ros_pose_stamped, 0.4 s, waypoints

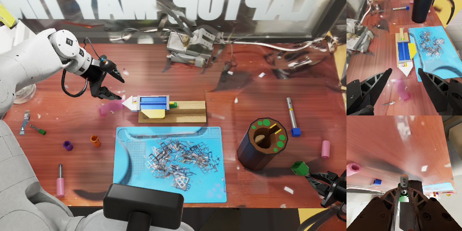R 336 -466 60, 44 64 -63, -83 56 -1, 16. L 495 207 175, 5 -57 -82, -100 -9 0, 70. Camera 0 -62 1121, 41 7 -91, 17 -98 0
right_pose: {position: {x: 0.3359, y: -0.4657, z: 0.0599}, orientation: {x: -0.423, y: 0.797, z: 0.199, w: 0.381}}
right_gripper: {position: 0.0158}
left_pose: {position: {x: 0.4947, y: 0.2070, z: 0.1747}, orientation: {x: 0.704, y: -0.643, z: 0.222, w: 0.204}}
left_gripper: {position: 0.0696}

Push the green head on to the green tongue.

right_pose: {position: {x: 0.3335, y: -0.4634, z: 0.0673}, orientation: {x: -0.429, y: 0.796, z: 0.201, w: 0.377}}
right_gripper: {position: 0.0000}
left_pose: {position: {x: 0.4948, y: 0.2070, z: 0.1746}, orientation: {x: 0.705, y: -0.643, z: 0.222, w: 0.203}}
left_gripper: {position: 0.0700}
